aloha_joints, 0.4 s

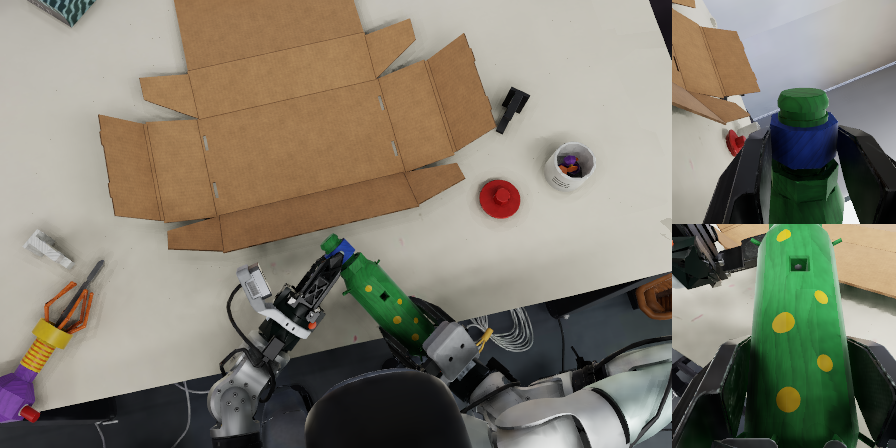R joints -21 -73 93 -44 24 -22 -54, 174 -71 80, 82 50 -27, 52 -86 0, 50. L joints -1 8 -4 -16 -79 41 -19, 261 -7 112, 62 -76 21, -35 -3 94, 33. Camera 76 37 933, 27 -6 -96, -23 -97 0
[-0.014, 0.140, -0.072, -0.275, -1.374, 0.716, -0.336, 0.41, -0.372, -1.266, 1.622, -0.774, 0.421, -0.381, -0.944, 0.62]

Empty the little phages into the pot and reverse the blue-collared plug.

[0.040, 0.131, -0.125, -0.298, -1.326, 0.698, -0.369, 0.00, -0.372, -1.267, 1.618, -0.774, 0.424, -0.384, -0.947, 0.10]
